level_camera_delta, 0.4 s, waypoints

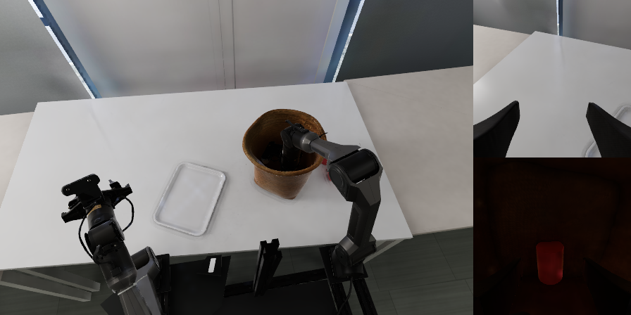R 169 922 506, 8 100 -2, 43 -2 90, 73. L -392 691 330, -49 50 72, 85 10 51, 79. Camera 972, -2 85 53, 100 2 0

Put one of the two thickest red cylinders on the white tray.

R494348519536505523501 L500500500500500500501
